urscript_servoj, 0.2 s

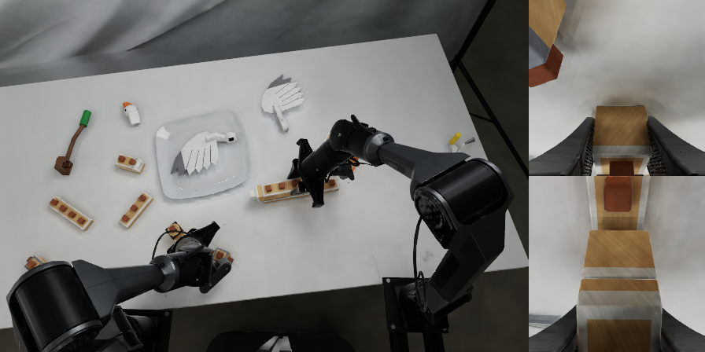R joints 21 108 -59 39 45 80, 290 -78 55, -3 47 -88, -100 -6 0, 31. L joints -52 96 -26 48 41 43, 188 197 18, 40 30 -86, -59 80 0, 31. Camera -20 -13 840, 40 1 -92, -11 -99 -6
servoj([0.3734, 1.8860, -1.0302, 0.6822, 0.7790, 1.4008]) # right
rq_move(175) # right
servoj([-0.9137, 1.6695, -0.4616, 0.8431, 0.7100, 0.7529]) # left
rq_move(176) # left

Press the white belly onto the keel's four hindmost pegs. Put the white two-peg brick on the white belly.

servoj([0.3706, 1.8903, -1.0168, 0.6977, 0.7553, 1.3846]) # right
rq_move(255) # right
rq_move(255) # left
